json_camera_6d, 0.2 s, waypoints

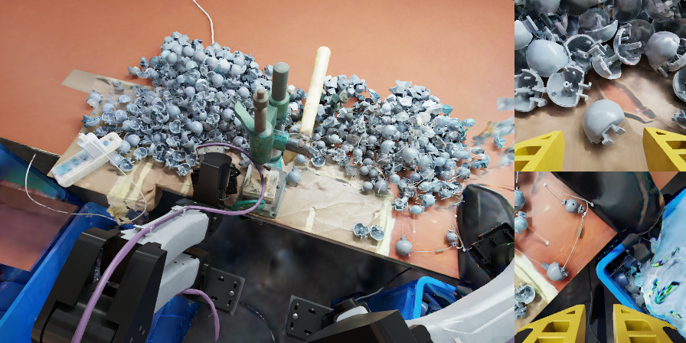R 398 158 487, 32 30 90, 45 78 -42, 13. L -107 -6 749, -7 -41 91, 99 -10 3, 48. Camera 702, 0 -47 -88
{"right": {"position": [0.398, 0.158, 0.487], "rotation": [0.832, -0.542, -0.115, 0.453, 0.785, -0.423], "gripper": 0.013}, "left": {"position": [-0.107, -0.006, 0.749], "rotation": [-0.083, -0.907, -0.413, 0.994, -0.103, 0.028], "gripper": 0.048}}

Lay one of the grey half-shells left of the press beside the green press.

{"right": {"position": [0.407, 0.148, 0.481], "rotation": [0.819, -0.551, -0.160, 0.453, 0.792, -0.411], "gripper": 0.013}, "left": {"position": [-0.105, -0.006, 0.748], "rotation": [-0.082, -0.907, -0.413, 0.995, -0.099, 0.021], "gripper": 0.047}}
